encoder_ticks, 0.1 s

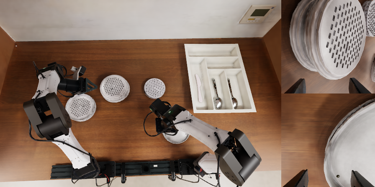R joints 40 89 48 -49 0 39, 182 -94 55, -1 0 -100, 1 -100 0, 41. L joints 19 121 90 -68 47 28, 388 261 104, 14 -73 -66, -11 -68 73, 42. Camera 35 45 931, 36 -3 -93, -3 -100 2
2504,3055,2592,1488,2050,2496,41,2268,3426,3075,1272,2582,2369,42

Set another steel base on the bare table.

2501,3082,2583,1514,2047,2489,40,2268,3426,3075,1272,2582,2369,42
